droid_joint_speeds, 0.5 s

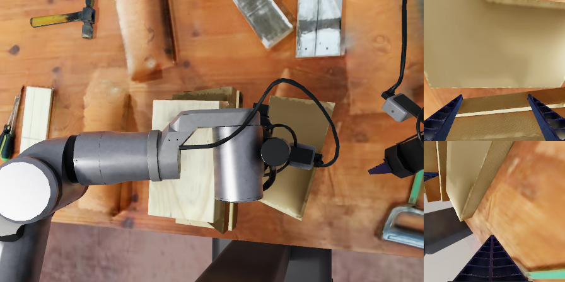R joints -61 -72 83 -60 -142 85 -132, 271 -309 66, -31 64 -71, 30 -64 -71, 0. L joints -101 13 -89 -76 91 75 103, 314 -85 73, 0 2 -100, -98 18 0, 103. Camera 322 -210 804, 0 30 -95, 1 -95 -30

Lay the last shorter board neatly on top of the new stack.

[0.03, 0.07, 0.01, 0.07, 0.00, -0.02, -0.03, 1.00, 0.05, -0.11, -0.10, 0.14, -0.04, -0.01, 0.03, 0.00]
